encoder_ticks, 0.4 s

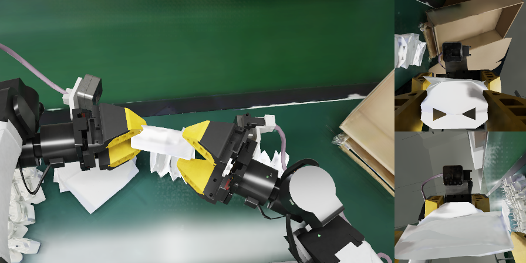R joints 30 46 12 36 -30 105, 210 9 226, 50 86 3, -20 16 -97, 90. L joints 9 86 62 -86 79 11, 239 82 233, 9 -98 -19, 17 -17 97, 47. Camera 59 9 804, 30 -3 -95, -9 -100 0
2391,2572,2182,2458,1712,3246,90,2150,3030,2757,1074,2947,2169,47

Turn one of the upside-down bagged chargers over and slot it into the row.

2392,2567,2183,2451,1729,3239,70,2150,3030,2757,1074,2946,2169,42
